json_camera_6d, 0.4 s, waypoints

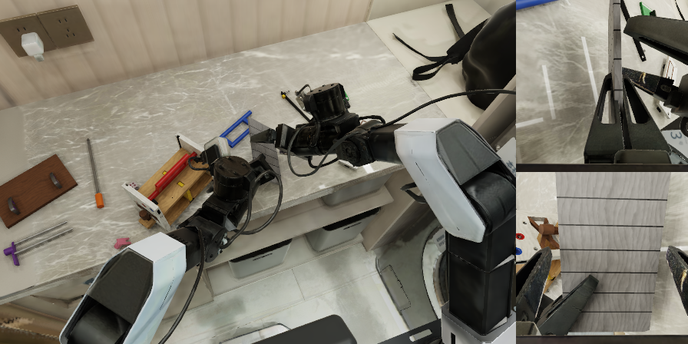R 27 -58 739, -70 2 71, 70 22 68, 94. L 3 -28 723, 33 -55 77, 72 -38 -58, 5. Camera 675, 0 -52 -85
{"right": {"position": [0.027, -0.058, 0.739], "rotation": [0.142, -0.976, 0.167, 0.696, 0.218, 0.684], "gripper": 0.094}, "left": {"position": [0.003, -0.028, 0.723], "rotation": [-0.608, -0.745, -0.273, 0.724, -0.380, -0.576], "gripper": 0.005}}

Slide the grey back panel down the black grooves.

{"right": {"position": [0.049, -0.060, 0.712], "rotation": [0.140, -0.984, 0.107, 0.638, 0.172, 0.751], "gripper": 0.094}, "left": {"position": [-0.046, -0.059, 0.659], "rotation": [-0.422, -0.840, -0.341, 0.823, -0.198, -0.532], "gripper": 0.000}}
